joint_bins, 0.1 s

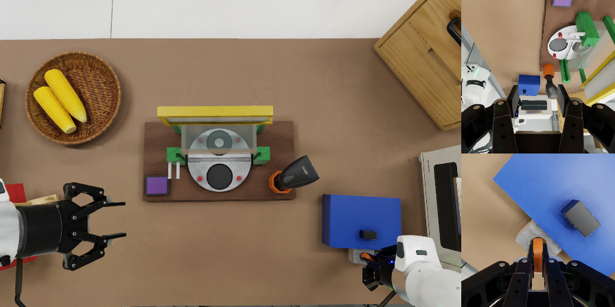R joints 4 -39 3 -167 5 129 -36, 306 -337 73, 1 5 -100, 66 -75 -3, 11. L joints 18 -25 -17 -126 -46 98 -80, 437 226 311, 3 -60 -80, 100 5 0, 53. Camera 484 11 870, 13 1 -99, -1 -100 -1

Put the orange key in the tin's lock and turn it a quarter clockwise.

123 128 134 128 133 127 152 1 128 128 128 128 128 128 128 156
